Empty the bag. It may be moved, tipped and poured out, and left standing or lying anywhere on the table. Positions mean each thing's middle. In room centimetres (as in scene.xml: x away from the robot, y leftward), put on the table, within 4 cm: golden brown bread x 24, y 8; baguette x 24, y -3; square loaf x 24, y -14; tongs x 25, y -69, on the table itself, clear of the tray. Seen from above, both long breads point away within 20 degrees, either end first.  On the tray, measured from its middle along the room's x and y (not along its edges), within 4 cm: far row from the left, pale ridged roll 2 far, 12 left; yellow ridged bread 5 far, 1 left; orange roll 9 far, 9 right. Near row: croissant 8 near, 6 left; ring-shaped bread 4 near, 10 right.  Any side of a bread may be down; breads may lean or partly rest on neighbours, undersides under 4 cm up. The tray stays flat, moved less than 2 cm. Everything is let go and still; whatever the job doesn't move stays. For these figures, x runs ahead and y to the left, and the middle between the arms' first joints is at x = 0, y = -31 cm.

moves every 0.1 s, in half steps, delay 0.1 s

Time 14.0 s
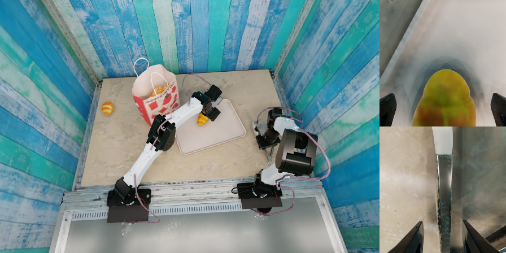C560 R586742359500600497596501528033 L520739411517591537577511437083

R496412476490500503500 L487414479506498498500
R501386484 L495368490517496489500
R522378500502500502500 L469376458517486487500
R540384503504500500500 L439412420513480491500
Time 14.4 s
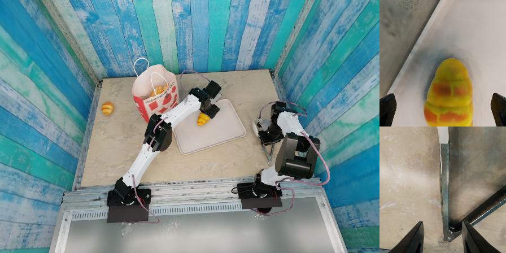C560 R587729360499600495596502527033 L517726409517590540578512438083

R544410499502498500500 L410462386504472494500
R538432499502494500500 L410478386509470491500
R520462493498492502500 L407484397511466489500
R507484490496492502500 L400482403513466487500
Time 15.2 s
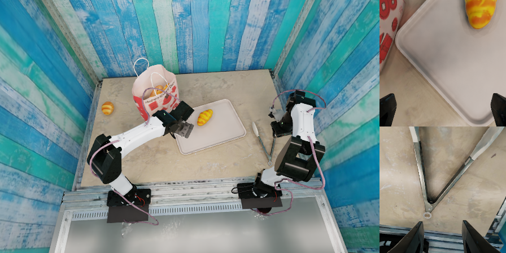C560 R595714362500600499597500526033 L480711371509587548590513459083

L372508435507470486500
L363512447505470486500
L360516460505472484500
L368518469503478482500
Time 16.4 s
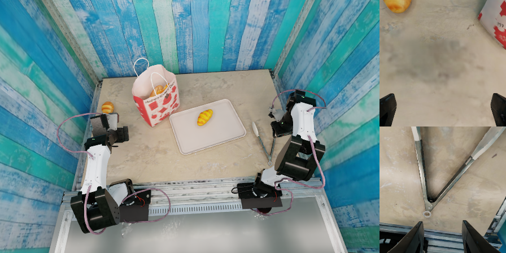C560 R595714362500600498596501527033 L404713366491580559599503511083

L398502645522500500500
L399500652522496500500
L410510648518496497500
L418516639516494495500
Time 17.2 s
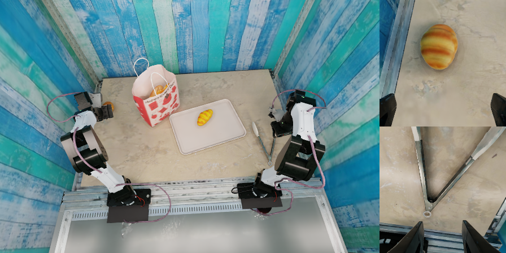C560 R595714362500600498596501527033 L377718400486578562598502519083

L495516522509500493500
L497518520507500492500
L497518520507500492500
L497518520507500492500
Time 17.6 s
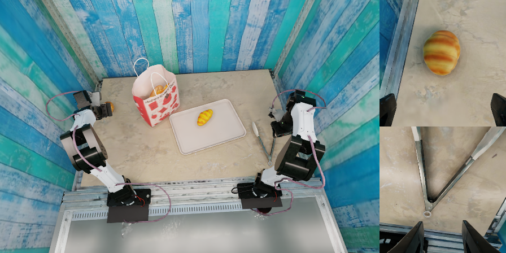C560 R595714362500600498596501527033 L376718401486577562598502519083

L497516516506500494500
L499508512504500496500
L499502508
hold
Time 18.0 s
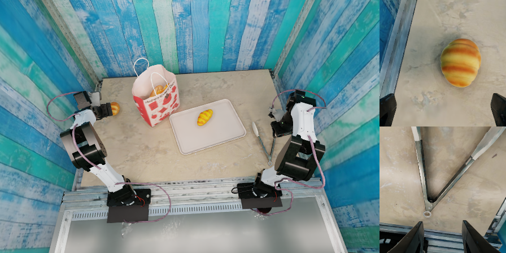C560 R595714362500600498596501527033 L376720403488576564598499519083

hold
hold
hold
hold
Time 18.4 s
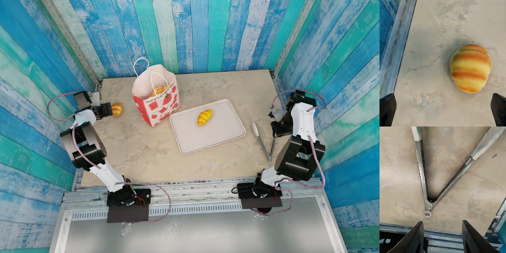C560 R595714362500600498596501527033 L376720404489575565598498519083

L513508511502506500500
L526516524506512502500
L546538535504518502500
L562556538502522502500
L560568538498520502500
L546570535496516502500
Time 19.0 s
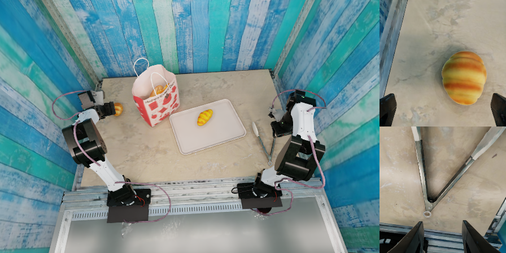C560 R595714362500600498596501527033 L380724409492574567599498514083

L524564532496510502500
L514556533498508502500
L512540537500506504500
L511528543502506504500
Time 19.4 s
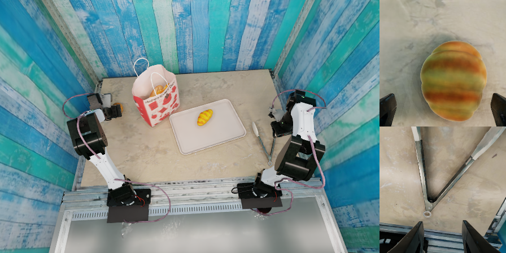C560 R595714362500600498596501527033 L383737413496577564599497511083

L510510533504506504500
L509502521504504504500
L507496511
L507496509
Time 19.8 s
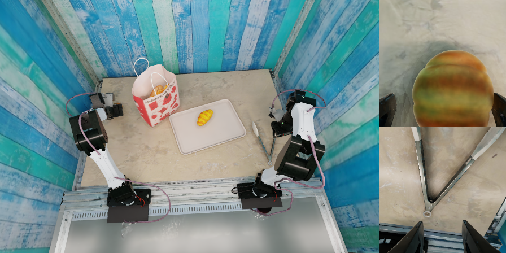C560 R595714362500600498596501527033 L383739417496576565600497509083

L510498507
L510498505
L508498505
L506498502
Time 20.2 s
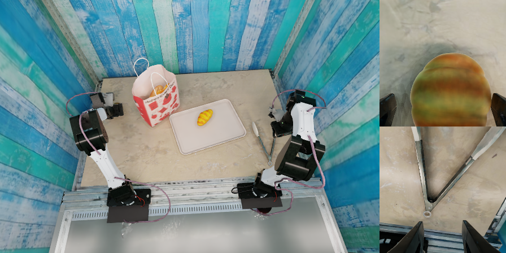C560 R595714362500600498596501527033 L384739418496575566600497509083

hold
hold
hold
hold
L498500500500500502460
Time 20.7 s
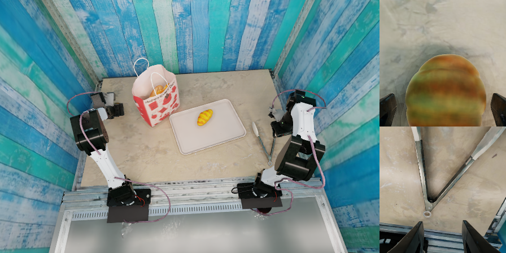C560 R595714362500600498596501527033 L384739418497575566600497508083

L498500500500500502460
L500500500500500500460
L500500500500500500460
L500500500500500500460
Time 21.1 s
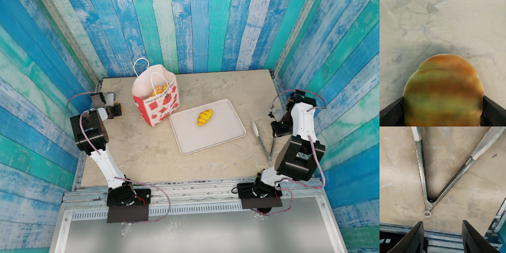C560 R595714362500600498596501527033 L384739418496576565600498508058

L500500500500500500460
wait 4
L505482484494500498490
L510464469488500495490
L513420459492502495490
L513376455500504498490
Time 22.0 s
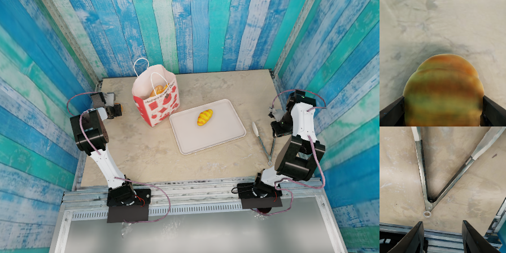C560 R595714362500600498596501527033 L385739416497577563600497508058

L527370426506506500490
L543392397506510498490
L568442354496514494490
L586488327485516491490
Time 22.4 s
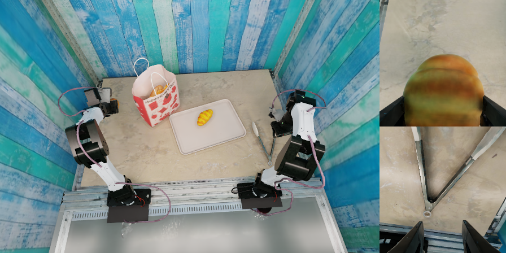C560 R595714362500600498596501527033 L388719408496573568600501505058

L594504322481516491490
L598500326485518491490
L601494339488518495490
L611494349488518497490
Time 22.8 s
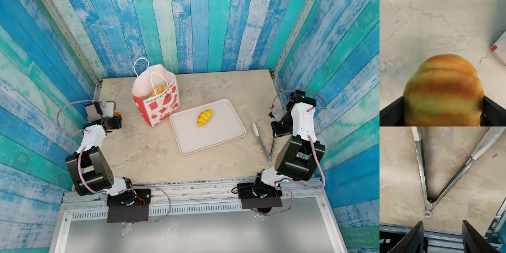C560 R595714362500600498596501527033 L400715383500576565600501500058

L617498368490518499490
L614502380492514503490
L625506404494512502490
L633506427496510498490
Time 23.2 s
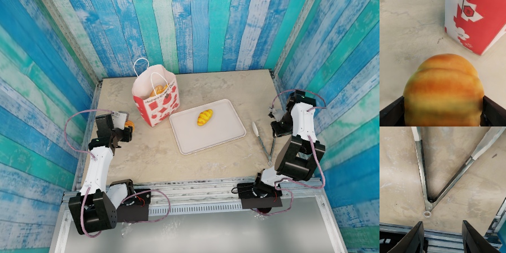C560 R595714362500600498596501527033 L421709367507572569599505484058

L643512454495508492490
L646518472493506487490
L641524496491502489490
L637518521493498489490
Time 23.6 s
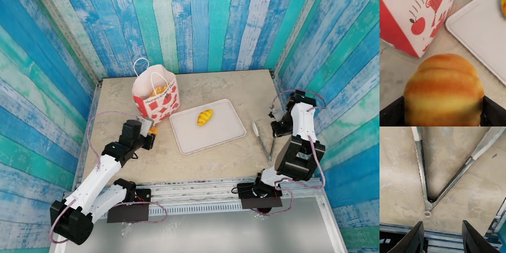C560 R595714362500600498596501527033 L450708360523572565593503464058

L635504549499496490490
L638490568505498486490
L633484579507500486490
L633490585507502488490
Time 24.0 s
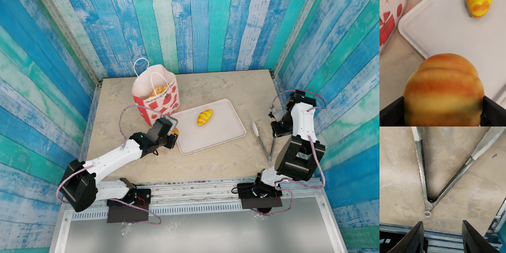C560 R595714362500600498596501527033 L474715364527578557590501456058

L628498587505504492490
L626502587502506494490
L620506590500506496490
L618510590498508498490
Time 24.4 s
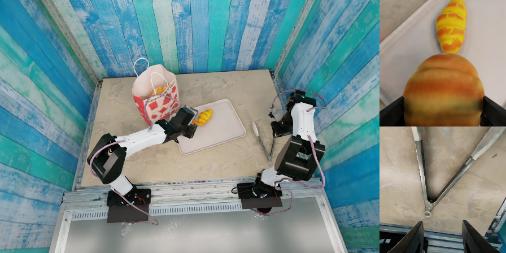C560 R595714362500600498596501527033 L496717378531577555588500452058

L614516586496510500490
L611526580492512503490
L607532579492514505490
L607534581491514507490
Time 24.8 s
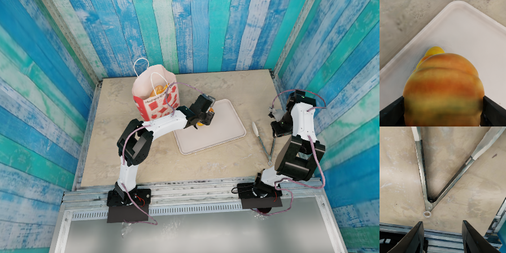C560 R595714362500600498596501527033 L518717397535575556586499449058

L603542581496514502490
L599548581500512498490
L559576546496510502490
L525598520492506505490
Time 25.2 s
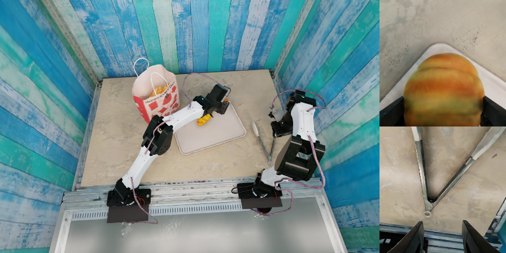C560 R595714362500600498596501527033 L538720414541570558583498444058

L493608491487504511490
L489602489487502511490
L489578491489502507490
L492560493492502505490
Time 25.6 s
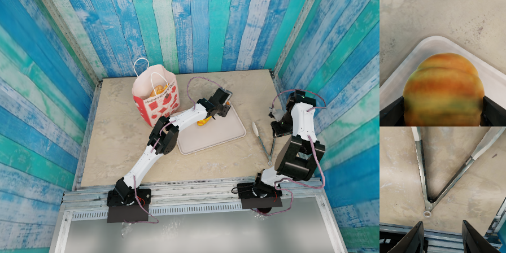C560 R595714362500600498596501527033 L539731415539573556582499443058

L490544493494502504490
L492536493494502504490
L492536493494502504490
L490534493494502504490
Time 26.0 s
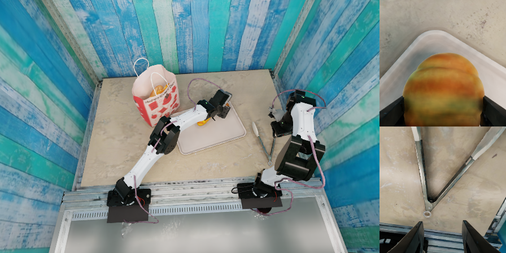C560 R595714362500600498596501527033 L539734415539574555582500443058

L490532493494500504490
L492528495494500504490
L496514500
L498504500
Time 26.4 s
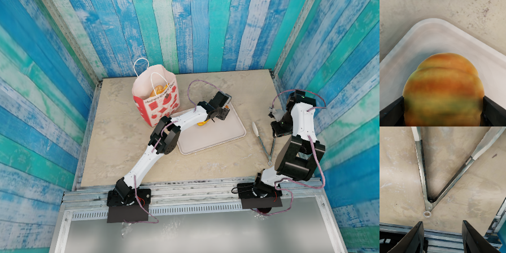C560 R595714362500600498596501527033 L539738414538576553581499442058

hold
L500494500
L500494500
L500494500
L500494500
L500494502
L500494502
L500494500
L500494500
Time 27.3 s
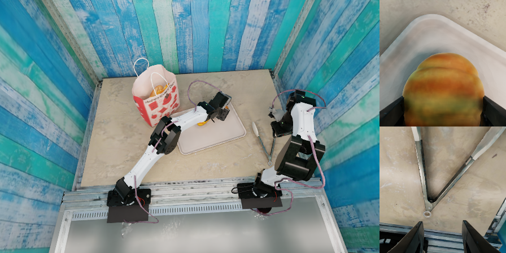C560 R595714362500600498596501527033 L539739413538576552581499442058

L500496500
L500496502
L500496502500500498521
L500496502502500498521
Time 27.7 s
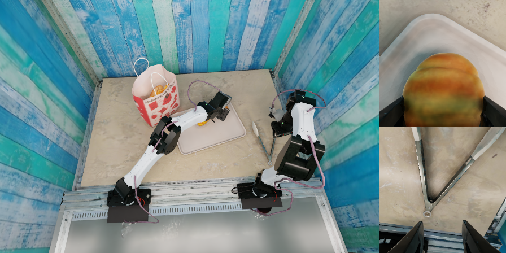C560 R595714362500600498596501527033 L538738413538576552581499442059

L502496500500500498518
hold
hold
hold
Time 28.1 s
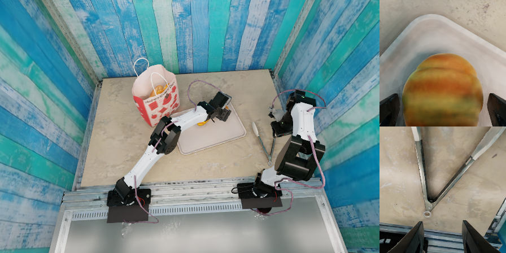C560 R595714362500600498596501527033 L539738413538576552581499442077

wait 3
L491478489498500504500
L481460479494500506500
L476418474494498502500
L474370472496496496500
L456348467489482485500
L436352462481472479500
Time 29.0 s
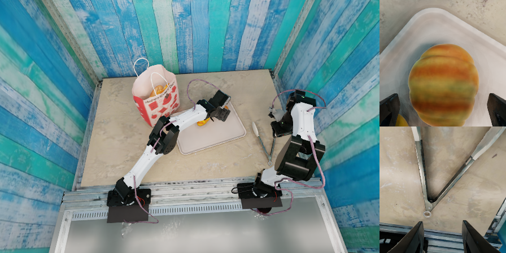C560 R595714362500600498596501527033 L536733411537579549582498442077

L410380444468456474500
L386412434454444473500
L377428419446434470500
L382426408444430468500
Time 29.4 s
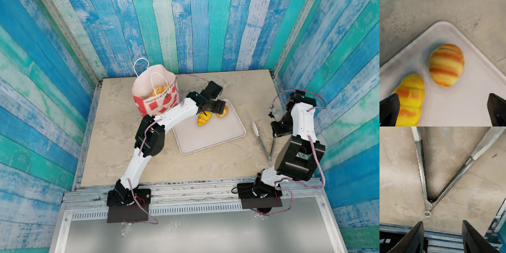C560 R595714362500600498596501527033 L525713404539579547590479461077

L391420392444428466500
L400418383444426464500
L402422379442426462500
L402432377440426464500
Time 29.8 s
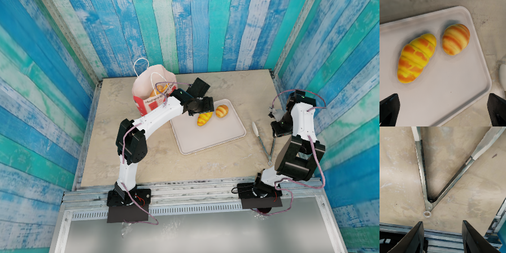C560 R595714362500600498596501527033 L511700390539583540591458500077

L402440379438426464500
L404444381438426466500
L404450385436426466500
L403452391434428465500
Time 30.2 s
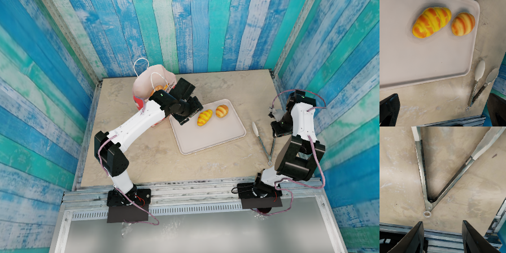C560 R595714362500600498596501527033 L498688374544583533572445542077

L398458403432428465500
L398462413430430465500
L393466429428432465500
L392470440428434465500
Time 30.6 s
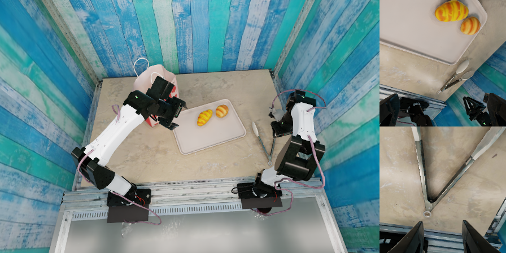C560 R595714362500600498596501527033 L484677365551582528539449577077

L384474466428434463500
L383468486430434463500
L378462524442438464500
L380466552450442465500
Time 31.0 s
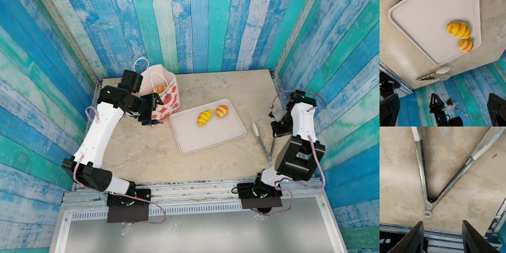C560 R595714362500600498596501527033 L463672367555579526496471596077

L411488576456458473500
L442500588461470477500
L487500571473486482500
L511500551481494487500
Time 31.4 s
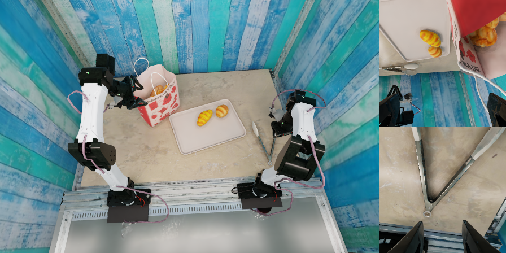C560 R595714362500600498596501527033 L446668386557576531468485594077

L515500509483498491500
L513500489484500493500
L510506475482500495500
L508508474484502495500
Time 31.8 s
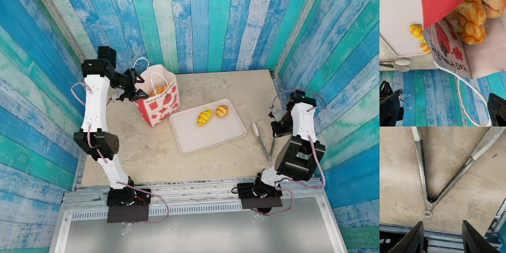C560 R595714362500600498596501527033 L447667393558575532466487593077

L507506478486502495500
L507506478486502495500
L507506482488502497500
L505506488490502497500
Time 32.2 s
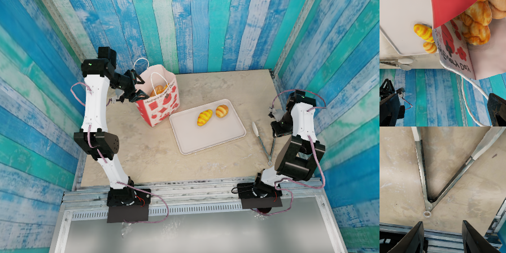C560 R595714362499600498596501527033 L447667391559575529466491593077

L505506492494502500500
L502504496
hold
hold
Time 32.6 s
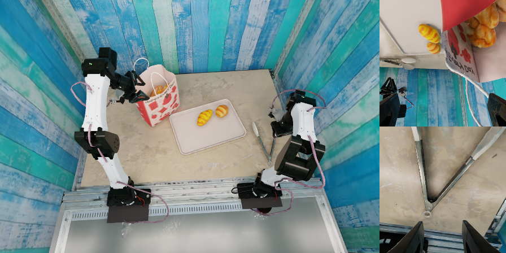C560 R595714362499600498596501527033 L448668390560576526466494594077

hold
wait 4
L503516510504500500460
L506530522506500502460
L508548523504500502469
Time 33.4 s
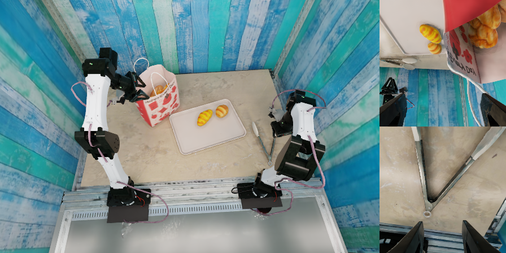C560 R595714362499600498596501527033 L448670390560576524466496594055

L508540523508500503489
L505522518510498503500
L503508516512496503500
L503506514514496503500
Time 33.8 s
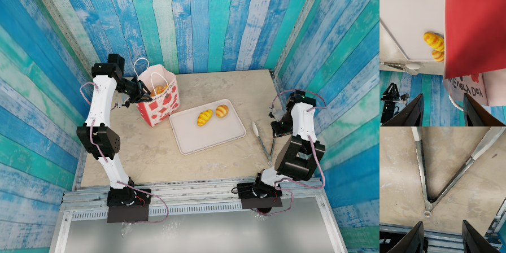C560 R595714362499600498596501527033 L450679391561577520468501595035

L499502508512496503500
L500500506512496503500
L497494508514496503500
L500494506514496503500
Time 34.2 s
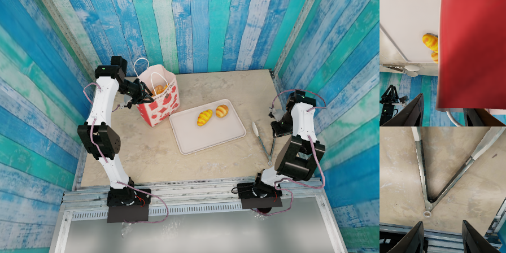C560 R595714362499600498596501527033 L451683392561577519469501595035

L500496504512496503500
L500494500512494503500
L498494498510494503500
L498494498510494503500
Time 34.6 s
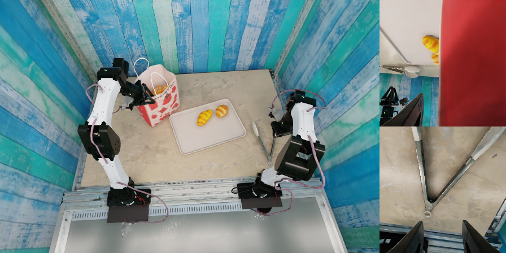C560 R595714362499600498596501527033 L452686392561577519469502595035

L496488502510496503500
L494486502510496503500
L494484504512496503500
L494484504512496503500
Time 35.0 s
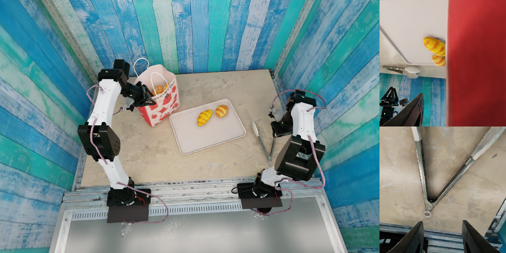C560 R595714362499600498596501527033 L453687392561577518469502595035

L494484504510496503500
L494484502510496503500
L494484502510496503500
L494488502506496502500
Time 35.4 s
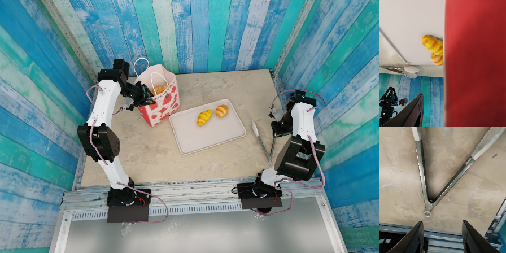C560 R595714362499600498596501527033 L452686392561576521468500595035

L496496502
L496504504
L498504502
L498504502
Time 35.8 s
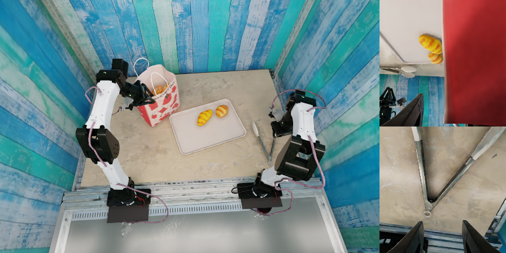C560 R595714362499600498596501527033 L452684392560576523467497594035

L500504500
L500504500
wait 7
L500504500500500500466
L500504500500500500466
L500502500500500500479
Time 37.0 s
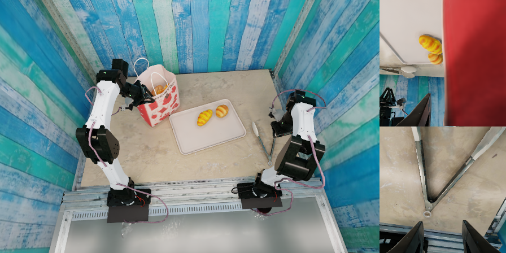C560 R595714362499600498596501527033 L452685392560577524466497594013

hold
L502498494
L502498494
L502498494
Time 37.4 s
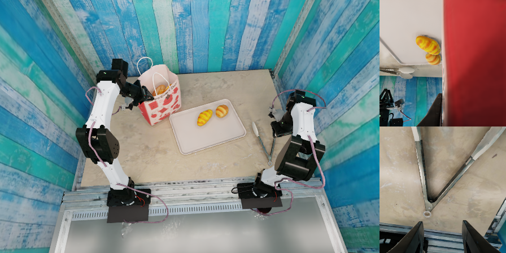C560 R595714362499600498596501527033 L452685393559577525466496594003

L502498494
L502498494
L502498494
L502498494
L502498494
L502500494
L502498494
L502498496
L502498494
L502498496
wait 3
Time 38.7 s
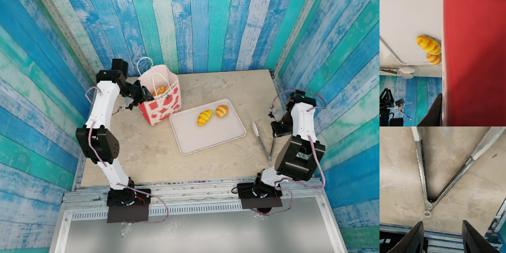C560 R595714362499600498596501527033 L452684393559577524466496594003

hold
L501480488496500500498
L500458476490500501498
L493438489506506504498
